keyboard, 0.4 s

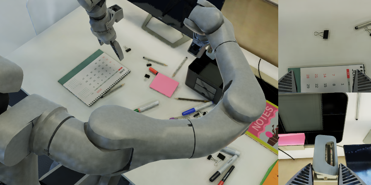R 303 872 835, 38 79 48, -75 -4 66, 48. L -108 1000 904, 12 98 16, 72 2 -69, 109. Camera 1074, 1 82 57, 100 -1 0

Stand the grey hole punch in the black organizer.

R> d8 r1 w3 l2 x16 L> a1 f3 w3 k2 q2 z2
